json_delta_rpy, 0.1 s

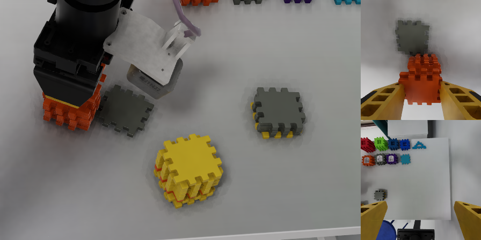R 276 -352 301, 46 1 -89, 0 -100 -2, 94. L 254 115 64, 4 -2 -100, -90 42 -5, 44. Camera -247 215 721, 54 -24 -81, -15 -97 19

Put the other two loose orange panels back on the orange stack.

{"left": {"position": {"x": 0.0, "y": -0.1, "z": -1.5}, "rotation": {"roll": -0.2, "pitch": -0.1, "yaw": 0.0}, "grip": 0.40}}
